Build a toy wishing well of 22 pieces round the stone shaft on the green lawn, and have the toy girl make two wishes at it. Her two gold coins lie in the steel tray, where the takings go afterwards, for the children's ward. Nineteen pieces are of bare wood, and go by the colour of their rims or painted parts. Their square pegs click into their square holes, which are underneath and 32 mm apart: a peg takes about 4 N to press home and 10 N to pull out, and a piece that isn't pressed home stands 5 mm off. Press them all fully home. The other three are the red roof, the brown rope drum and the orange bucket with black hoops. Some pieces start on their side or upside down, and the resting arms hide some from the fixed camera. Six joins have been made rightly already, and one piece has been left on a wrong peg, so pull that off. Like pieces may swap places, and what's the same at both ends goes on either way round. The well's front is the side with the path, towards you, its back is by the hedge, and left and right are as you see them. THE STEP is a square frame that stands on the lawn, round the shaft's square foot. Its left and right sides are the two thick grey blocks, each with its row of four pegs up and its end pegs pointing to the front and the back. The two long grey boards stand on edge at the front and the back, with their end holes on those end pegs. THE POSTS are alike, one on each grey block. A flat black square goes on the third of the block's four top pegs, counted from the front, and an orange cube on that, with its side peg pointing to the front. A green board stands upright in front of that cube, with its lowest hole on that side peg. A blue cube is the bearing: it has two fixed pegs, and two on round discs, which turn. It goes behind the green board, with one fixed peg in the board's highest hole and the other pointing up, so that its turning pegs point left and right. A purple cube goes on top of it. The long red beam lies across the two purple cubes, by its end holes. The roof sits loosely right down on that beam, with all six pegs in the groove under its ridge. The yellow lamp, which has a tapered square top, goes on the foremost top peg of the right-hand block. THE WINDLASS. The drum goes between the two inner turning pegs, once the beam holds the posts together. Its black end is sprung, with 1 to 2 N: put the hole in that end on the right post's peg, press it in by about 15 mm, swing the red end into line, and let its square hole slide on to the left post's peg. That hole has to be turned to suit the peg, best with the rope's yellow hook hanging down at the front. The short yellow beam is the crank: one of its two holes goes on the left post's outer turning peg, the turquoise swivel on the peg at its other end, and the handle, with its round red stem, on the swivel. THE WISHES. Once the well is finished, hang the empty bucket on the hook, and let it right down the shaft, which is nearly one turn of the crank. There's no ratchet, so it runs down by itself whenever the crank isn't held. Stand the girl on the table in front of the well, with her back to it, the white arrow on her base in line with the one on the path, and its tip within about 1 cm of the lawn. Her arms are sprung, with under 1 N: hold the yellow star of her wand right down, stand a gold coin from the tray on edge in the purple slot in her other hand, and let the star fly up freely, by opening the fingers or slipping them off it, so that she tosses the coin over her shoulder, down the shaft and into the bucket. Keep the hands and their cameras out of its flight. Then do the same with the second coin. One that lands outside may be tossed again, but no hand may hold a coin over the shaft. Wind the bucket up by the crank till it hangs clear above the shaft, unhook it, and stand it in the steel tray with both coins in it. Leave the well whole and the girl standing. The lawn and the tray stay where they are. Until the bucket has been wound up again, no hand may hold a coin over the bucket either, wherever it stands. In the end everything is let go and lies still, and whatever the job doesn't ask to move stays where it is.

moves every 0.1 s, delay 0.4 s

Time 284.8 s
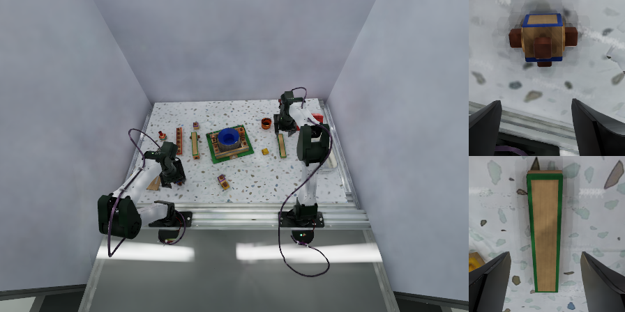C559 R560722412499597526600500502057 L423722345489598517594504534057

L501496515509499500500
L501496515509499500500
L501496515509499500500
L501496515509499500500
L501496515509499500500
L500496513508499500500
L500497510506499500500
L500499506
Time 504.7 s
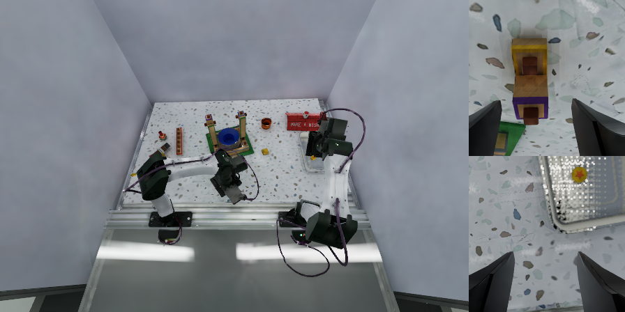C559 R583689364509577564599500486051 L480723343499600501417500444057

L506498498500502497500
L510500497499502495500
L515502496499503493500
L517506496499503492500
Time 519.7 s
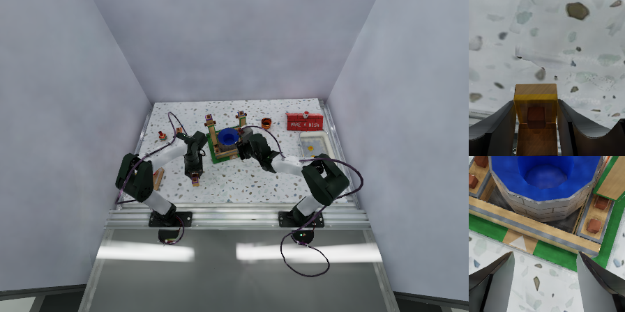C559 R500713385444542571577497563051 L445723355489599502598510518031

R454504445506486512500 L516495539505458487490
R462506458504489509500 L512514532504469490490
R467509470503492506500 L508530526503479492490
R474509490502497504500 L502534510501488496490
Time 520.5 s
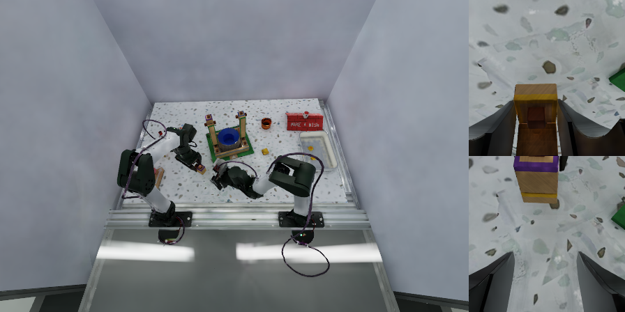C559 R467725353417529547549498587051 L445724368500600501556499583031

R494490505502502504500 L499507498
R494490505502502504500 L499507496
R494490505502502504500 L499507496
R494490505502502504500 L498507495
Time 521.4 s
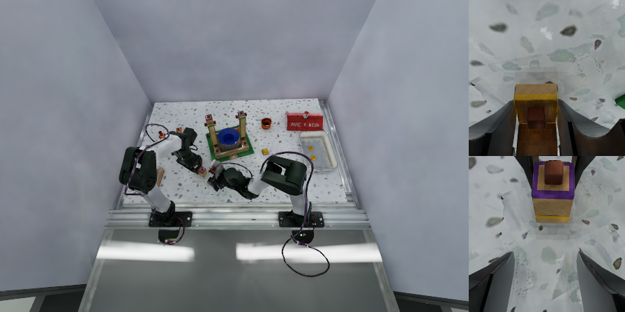C559 R462727354416528547549499587051 L444730367500600500555500584031

R498498501 L499503498
R499498501
R498498501
R499498501
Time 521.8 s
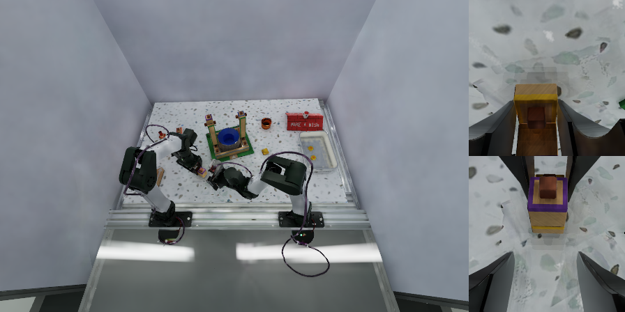C559 R462726354416526548549499587051 L444731366500600499554501584031

R499498501
R499498501
R499498501
R498498501
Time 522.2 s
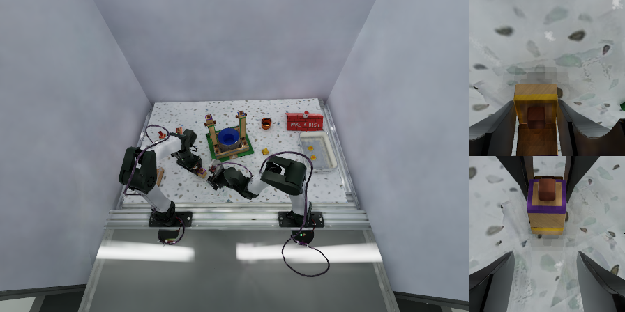C559 R462726354416526548549499587051 L444731366500600499553501585031

R499498501
R499499501
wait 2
L501503501500500499490
L503505502500500497490
L502508501
L502509501
L501510500
L500510500
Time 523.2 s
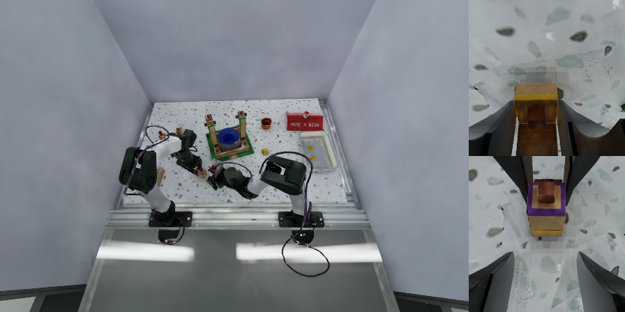C559 R462726354416525548549499587051 L444732366501600499553501585031

L499508499499501501490
L498506498
L498505498
L498504498
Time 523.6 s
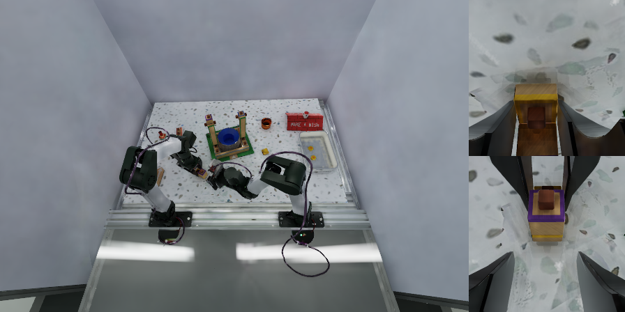C559 R461725355416525548550499587051 L444734366502600499552500585031

L499505498
L499504497
L499504497
L498505497
L498504497
L498504497
L498504497
L499504497
L498505497
L499504498
L499504497
L498504497
L498504497
L499504497
L499504498
L498504498
L499504497
L498504497
L498504498
L499504498
L499504498
L499504498
L499504498
R495502504500501497500 L499504498
R491505508500502495500 L498504497
R484506512501502495500 L499504497
R483510512500502495500 L499504497
R485515510500501495500 L498504497
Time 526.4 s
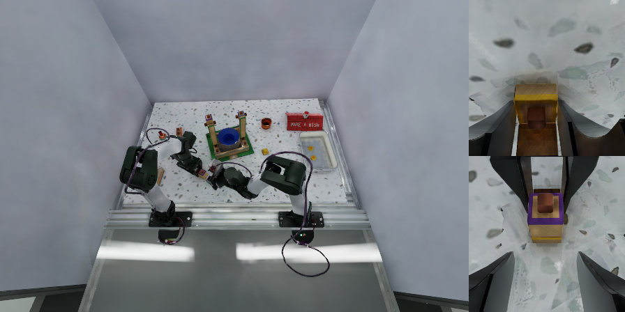C559 R461725355416525548550499587051 L444735366503600499552500585031

R487515509500501495500 L498504497
R490512508501501496500 L498504497
R491510508501501496500 L498504497
R494508506501501496500 L498504497
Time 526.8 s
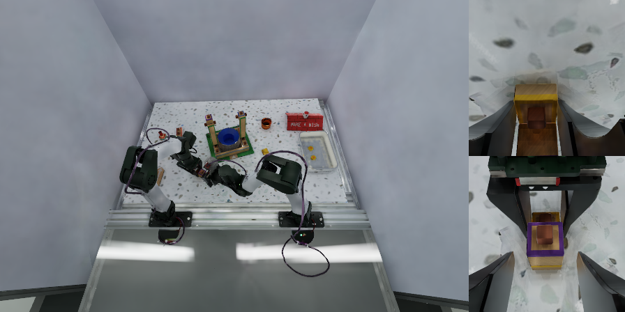C559 R455724358417524550551499586051 L444735366503600499552500585031

R496507505501500496500 L499504497
R500507502500500496500 L498504497
R503507500500500496500 L498504497
R504508499500500496500 L498504497
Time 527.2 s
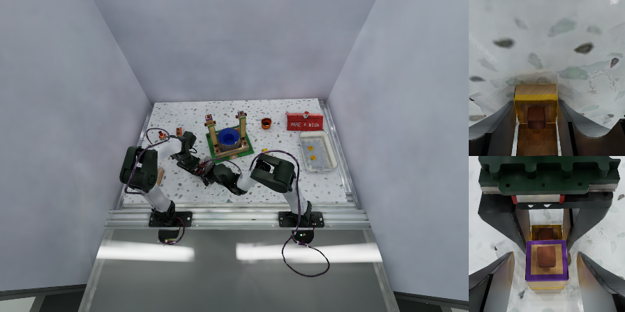C559 R450726361417524551552499585051 L444735366503600499552500585031

R504507500500500496500 L498504497
R504507500500500496500 L498504497
R504507500500500496500 L499504497
R504507500500500496500 L499504497
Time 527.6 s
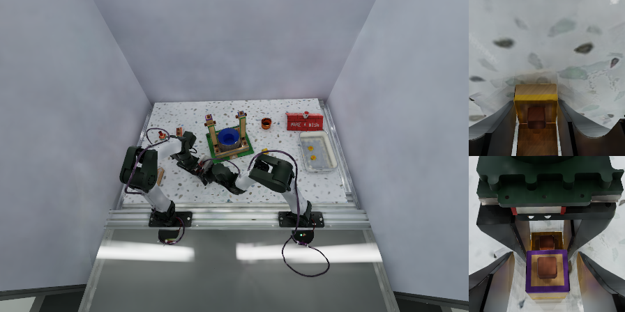C559 R449726362417524551552499585051 L444735366503600499552500585031

R504507500500500497500 L498504497
R504506500500500497500 L498504497
R503505500 L498504497
R503504500 L498504497
R503504500 L498504497
R503504500 L498504497
R502504499 L498504497
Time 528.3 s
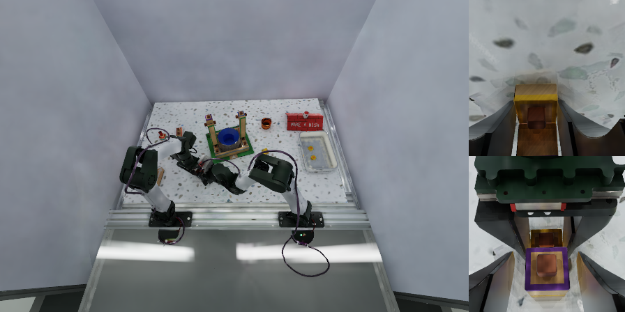C559 R449727361418525551552498585051 L444735366503600499552500585031

R502504499 L499504497
R502503499 L498504497
R503503500 L498504497
R503504500 L498504497
R503503500 L498504497
R503503500 L498504497
R503503500 L498504497
R503503500 L499504497
R502503500 L499504497
R502503500 L498504497
R502503499 L498504497
R502502499 L498504497
R502502499 L498504497
R502502500 L498504497
R502502500 L498504497
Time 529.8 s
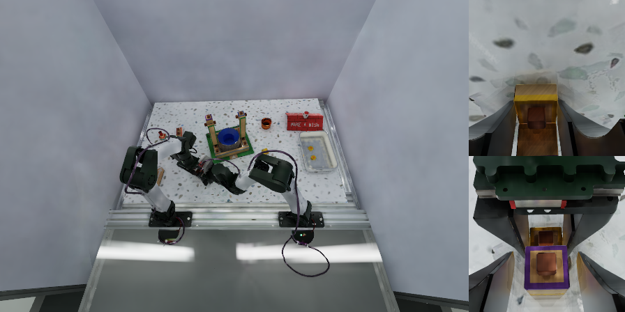C559 R449728361418526551552497585051 L444735366503600499552500585031

R502502500 L498504497
R502502499 L498504497
R502502499 L498504497
R502502499 L499504497
R502502499 L498504497
R502502499 L498504497
R502502499 L498504497
R502502500 L498504497
R502502500500500499460 L498504497
R501502499500500499460 L498504497
R501502499500500499460 L498504497
R501502499500500500469 L498504497
R502502500500500499469 L498504497
R502502500500500499469 L498504497
R502502500 L498504497
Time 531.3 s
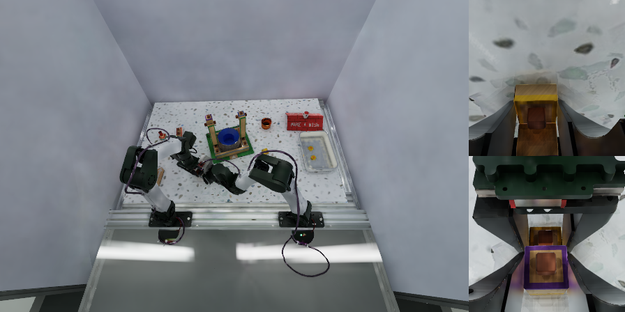C559 R449728361418526551552497585031 L444735366503600498552500585031

R501502499 L498504497
R501502499 L498504497
R501502499 L498504497
R502502500 L498504497
R502502500 L498504497
R502502500 L498504497
R501502499 L498504497
R501502499 L498504497
R501502499 L498504497
R501502500 L498504497
R502502500 L498504497
R502502500 L498504497
R501502499 L498504497
R501502499 L498504497
R501502499 L498504497
R502502500 L498504497
R502502500 L498504497
R502502500 L498504497
R501502500 L498504497
R501502499 L498504497
R501502499 L498504497
R501502499 L498504497
R502502500 L498504497
R502502500 L498504497
R502502500 L499500500500501501514
R501502500 L500495503501501501510
R501502499 L502495502500502500510
R501502499 L503494503
R501502499 L506494501498503494500
R502502500 L508494500495505489500
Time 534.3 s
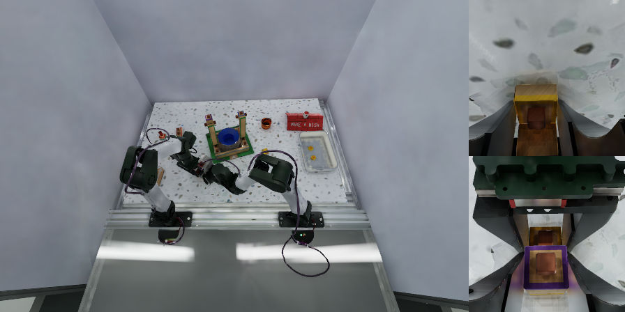C559 R449728361418526551552497585031 L444735366503600498552500586036

R502502500 L508493500493505484500
R502502500 L508491502491505480500
R501502499 L506492502491504481500
R501502499 L505493503492503482500
